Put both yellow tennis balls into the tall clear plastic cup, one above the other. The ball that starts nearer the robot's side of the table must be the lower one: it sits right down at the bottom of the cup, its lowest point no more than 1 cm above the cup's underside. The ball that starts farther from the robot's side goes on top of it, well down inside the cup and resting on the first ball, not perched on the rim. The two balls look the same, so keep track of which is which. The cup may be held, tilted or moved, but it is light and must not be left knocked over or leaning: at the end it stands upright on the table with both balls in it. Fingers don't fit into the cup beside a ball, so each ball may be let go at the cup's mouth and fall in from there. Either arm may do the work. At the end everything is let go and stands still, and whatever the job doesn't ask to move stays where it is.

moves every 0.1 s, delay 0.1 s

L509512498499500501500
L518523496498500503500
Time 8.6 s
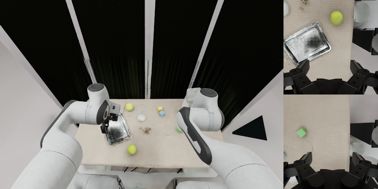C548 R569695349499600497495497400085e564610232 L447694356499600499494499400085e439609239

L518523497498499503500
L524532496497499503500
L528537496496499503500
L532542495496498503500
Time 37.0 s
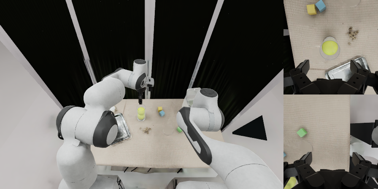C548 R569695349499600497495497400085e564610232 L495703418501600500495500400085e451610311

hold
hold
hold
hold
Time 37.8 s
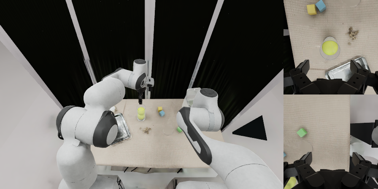C548 R569695349499600497495497400085e564610232 L495703418501600500495500400085e451610311

done
